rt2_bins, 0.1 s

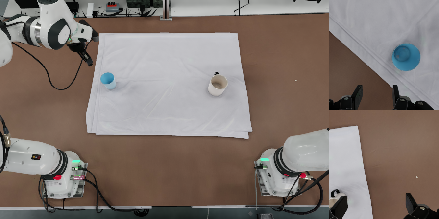R 589 -556 446, 3 -1 -100, -14 -99 1, 89. L 486 408 211, 1 1 -100, -76 -65 -2, 50. Camera -110 17 1029, 37 1 -93, -1 -100 -1

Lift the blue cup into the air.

0 128 128 128 128 128 128 0 126 126 123 128 129 124 112
